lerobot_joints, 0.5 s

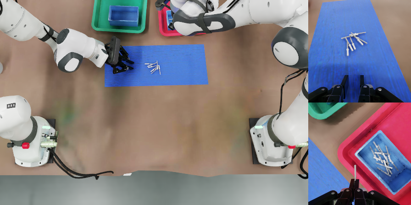R joints 26 27 15 -112 -12 138 -3, 469 -117 105, 3 -1 -100, 80 -60 3, 4. L joints 16 51 -42 -144 46 196 40, 313 104 17, -7 -69 -72, -99 11 0, 24. Camera -158 -23 1257, 23 1 -97, 0 -100 -1
{"right_j1.pos": 26.4, "right_j2.pos": 26.5, "right_j3.pos": 15.4, "right_j4.pos": -112.0, "right_j5.pos": -11.8, "right_j6.pos": 138.1, "right_j7.pos": -3.3, "right_grip.pos": 5, "left_j1.pos": 15.9, "left_j2.pos": 51.2, "left_j3.pos": -42.1, "left_j4.pos": -143.7, "left_j5.pos": 46.1, "left_j6.pos": 196.2, "left_j7.pos": 39.9, "left_grip.pos": 27}

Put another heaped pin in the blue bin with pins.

{"right_j1.pos": 21.4, "right_j2.pos": 31.6, "right_j3.pos": 15.1, "right_j4.pos": -104.2, "right_j5.pos": -10.2, "right_j6.pos": 134.1, "right_j7.pos": -12.8, "right_grip.pos": 0, "left_j1.pos": 15.9, "left_j2.pos": 51.3, "left_j3.pos": -42.1, "left_j4.pos": -143.5, "left_j5.pos": 45.9, "left_j6.pos": 195.8, "left_j7.pos": 39.7, "left_grip.pos": 28}
